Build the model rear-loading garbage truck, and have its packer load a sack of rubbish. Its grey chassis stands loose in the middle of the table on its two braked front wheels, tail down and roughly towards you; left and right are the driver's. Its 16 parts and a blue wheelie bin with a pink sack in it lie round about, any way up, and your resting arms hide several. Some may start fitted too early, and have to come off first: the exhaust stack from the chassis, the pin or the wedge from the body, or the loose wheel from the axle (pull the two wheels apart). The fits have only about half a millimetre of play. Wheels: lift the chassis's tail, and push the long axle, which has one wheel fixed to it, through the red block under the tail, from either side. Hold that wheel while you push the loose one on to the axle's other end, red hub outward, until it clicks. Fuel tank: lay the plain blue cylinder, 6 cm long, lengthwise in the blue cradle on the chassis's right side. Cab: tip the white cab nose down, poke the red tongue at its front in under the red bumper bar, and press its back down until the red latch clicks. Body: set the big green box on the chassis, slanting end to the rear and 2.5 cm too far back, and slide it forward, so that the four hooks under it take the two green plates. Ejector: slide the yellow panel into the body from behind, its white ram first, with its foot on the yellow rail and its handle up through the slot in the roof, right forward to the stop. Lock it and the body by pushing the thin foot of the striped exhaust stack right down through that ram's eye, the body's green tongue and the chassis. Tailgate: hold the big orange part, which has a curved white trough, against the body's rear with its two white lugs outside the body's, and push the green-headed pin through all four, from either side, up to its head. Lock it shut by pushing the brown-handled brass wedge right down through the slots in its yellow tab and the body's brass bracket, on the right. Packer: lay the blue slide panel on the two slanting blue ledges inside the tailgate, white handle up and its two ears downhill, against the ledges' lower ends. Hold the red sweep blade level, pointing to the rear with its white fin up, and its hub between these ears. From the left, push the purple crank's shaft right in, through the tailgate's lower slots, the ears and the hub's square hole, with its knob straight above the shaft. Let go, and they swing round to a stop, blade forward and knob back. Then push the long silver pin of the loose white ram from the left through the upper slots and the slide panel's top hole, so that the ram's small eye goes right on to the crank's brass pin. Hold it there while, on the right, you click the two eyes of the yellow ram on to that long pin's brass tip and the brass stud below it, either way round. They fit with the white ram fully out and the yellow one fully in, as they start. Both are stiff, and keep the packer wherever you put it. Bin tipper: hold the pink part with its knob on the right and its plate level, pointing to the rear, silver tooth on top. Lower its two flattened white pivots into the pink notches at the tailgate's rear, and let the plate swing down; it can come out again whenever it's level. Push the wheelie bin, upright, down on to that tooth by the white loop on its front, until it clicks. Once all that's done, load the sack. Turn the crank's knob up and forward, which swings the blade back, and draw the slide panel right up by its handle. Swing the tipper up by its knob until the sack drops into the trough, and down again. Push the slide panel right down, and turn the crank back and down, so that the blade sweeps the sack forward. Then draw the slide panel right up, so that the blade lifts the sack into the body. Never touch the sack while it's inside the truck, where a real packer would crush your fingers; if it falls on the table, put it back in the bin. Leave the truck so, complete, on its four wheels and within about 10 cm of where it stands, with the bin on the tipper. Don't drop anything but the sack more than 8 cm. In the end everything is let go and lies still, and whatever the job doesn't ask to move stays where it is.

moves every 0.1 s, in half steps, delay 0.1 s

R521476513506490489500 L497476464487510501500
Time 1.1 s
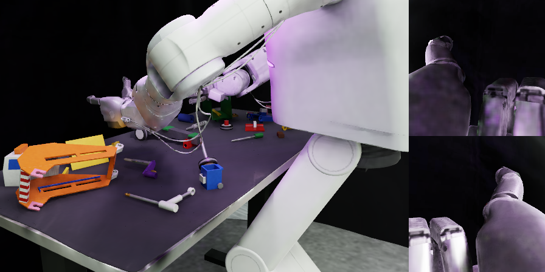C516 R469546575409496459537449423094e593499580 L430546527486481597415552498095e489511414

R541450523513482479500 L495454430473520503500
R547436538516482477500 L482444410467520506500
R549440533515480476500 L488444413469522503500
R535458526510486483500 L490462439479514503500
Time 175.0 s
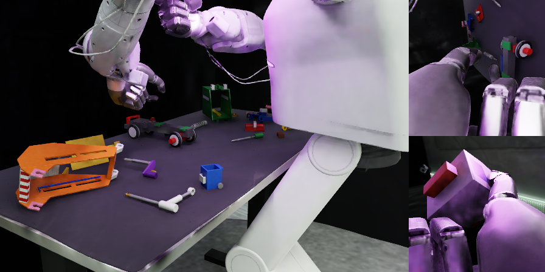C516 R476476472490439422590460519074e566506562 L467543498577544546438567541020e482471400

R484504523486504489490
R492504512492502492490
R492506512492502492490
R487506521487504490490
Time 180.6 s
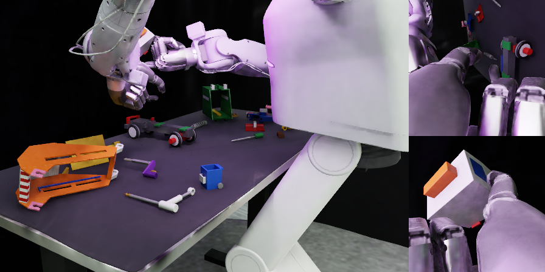C516 R452510526418450526552452571074e581531547 L467543498577544546438567541020e482471400

R503522512487502495490
R503524512487502495490e506502504
R504524514486502493490e506500504
R505522515488504492490
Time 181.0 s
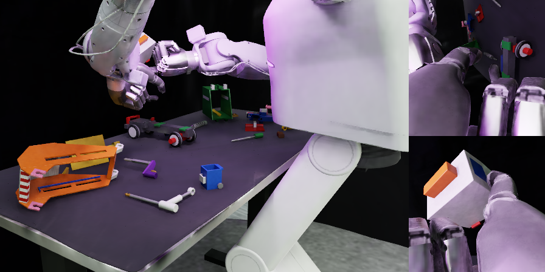C516 R453516530416458533551458575074e583532546 L467543498577544546438567541020e482471400

R504524514486504493490
R503524512487502495490
R503524512487502495490
R503524512487502495490
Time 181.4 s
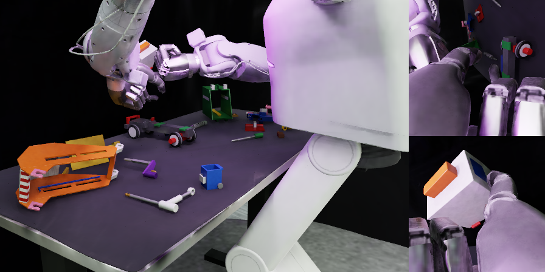C516 R454521533415465539551463578074e585533545 L467543498577544546438567541020e482471400

R503524512486502493490
R503524512486502493490
R505524511489502494490
R505524511488502492490e504500505
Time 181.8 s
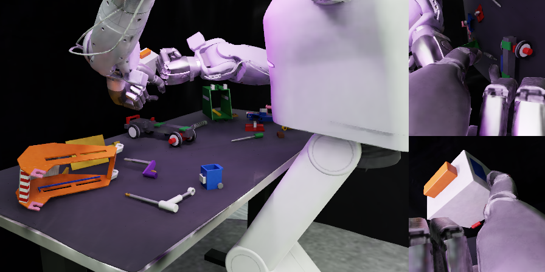C516 R454526535414473543550469581074e586534544 L467543498577544546438567541020e482471400

R504524514486502493490e504498505
R502522514487502495490
R504524514487502495490
R503522512487502495490
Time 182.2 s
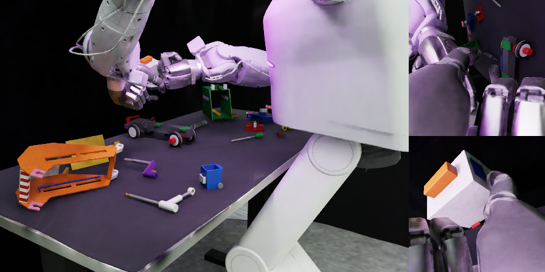C516 R455531538414482547550475583074e587535544 L467543498577544546438567541020e482471400

R503524512486502493490
R503524512486502493490
R503524512486504493490
R503524512486502493490
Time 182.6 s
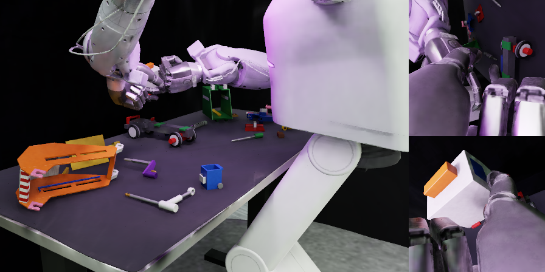C516 R456536541414492550551481584074e588535543 L467543498577544546438567541020e482471400

R503524512489502494490e503498507
R503522512489502494490e502496510
R504522514487502495490
R504524514486502493490
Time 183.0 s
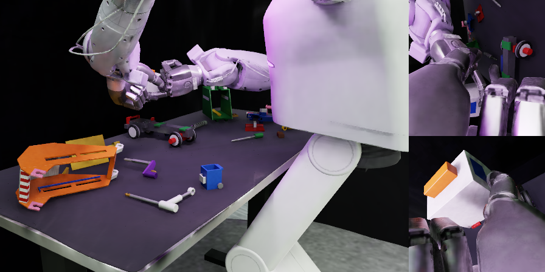C516 R457541544415501552552487585074e588535543 L467543498577544546438567541020e482471400

R504524514486502493490
R503522512487502495490
R501524513489502494490
R498522514489502494490
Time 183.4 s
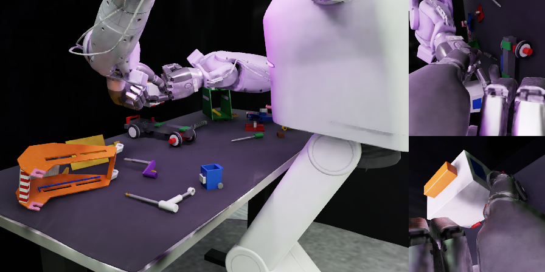C516 R457547547416510553553493585074e588536543 L467543498577544546438567541020e482471400

R496520515489502494490
R495520513489502494490
R495520513489502496490e492492512
R495518513489502496490e493492514
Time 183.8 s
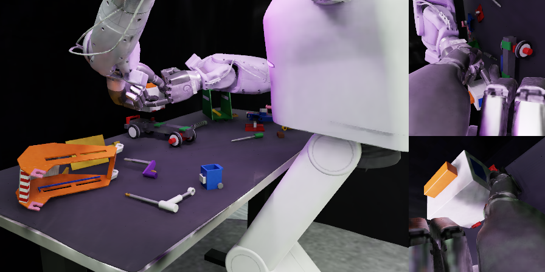C516 R456552550417519553554499584074e587535543 L467543498577544546438567541020e482471400

R491510515
R485506511
R484504509
R486502508
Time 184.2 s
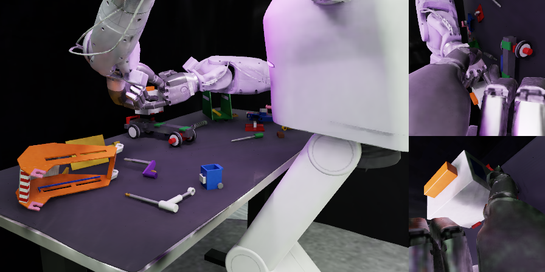C516 R454554553418521553555500584074e584534544 L467543498577544546438567541020e482471400

R488502507
R487502506
R489502505
R491500504e490488513
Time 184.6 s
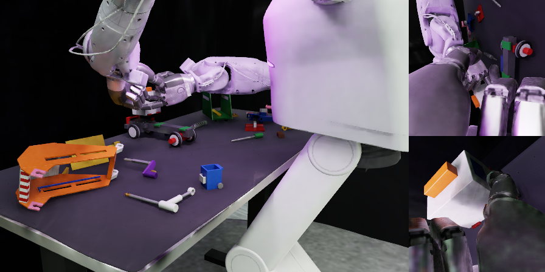C516 R452555554418521553555500584074e582532545 L467543498577544546438567541020e482471400

R491502504498500501490e491488515
R492500508
R493500505
R493502503
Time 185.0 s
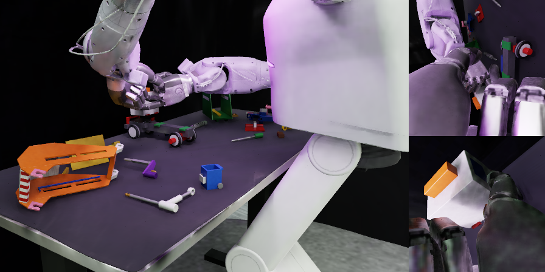C516 R450555556418521553555501584074e580531546 L467543498577544546438567541020e482471400

R493502503
R495500502
R495500502
R494500501
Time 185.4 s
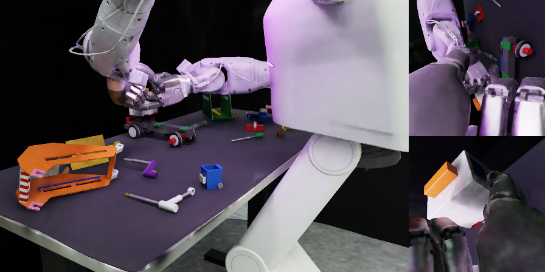C516 R449556557418521553555501584074e579530547 L467543498577544546438567541020e482471400

R492500501
R493500503e492488512
R495500502499498498490e493488514
R494500507
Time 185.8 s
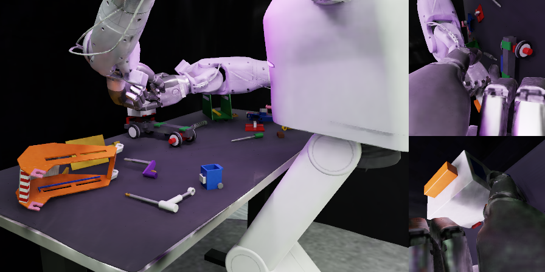C516 R448556557418522553554501584074e578529547 L467543498577544546438567541020e482471400

R495502502
hold
hold
hold
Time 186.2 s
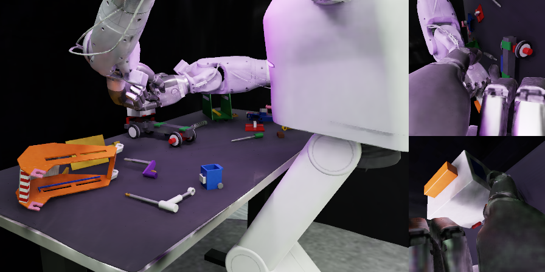C516 R447556558418522553554501584074e576528548 L467543498577544546438567541020e482471400

hold
R498502501498500495490
R497504503493502488490
R497502503494502492490
R498502501494500492490
R498506501493500488490
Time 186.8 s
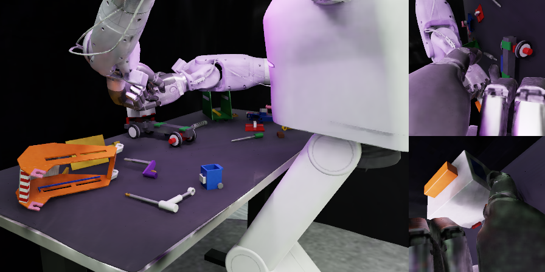C516 R447558558420531552555500584074e575527548 L467543498577544546438567541020e482471400

R496502502496500491490
R498504501498500495490
R498506501496500495490e494490511
R498504501e495488513
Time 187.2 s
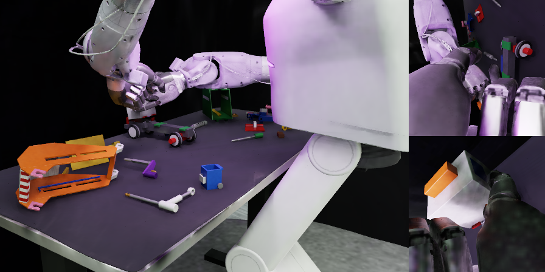C516 R446559557422537550554501584074e573526548 L467543498577544546438567541020e482471400

R499502507
R496504506
R495502504
R495498502
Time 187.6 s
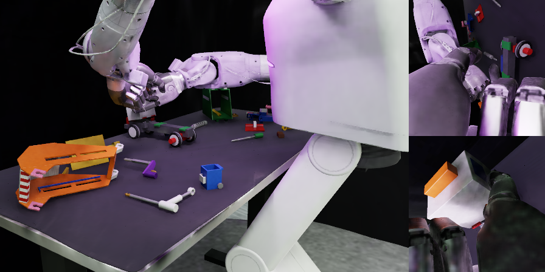C516 R446559559422537551555500584074e572524549 L467543498577544546438567541020e482471400

R495500502
R495500502
R495500502
R495498502e491488510
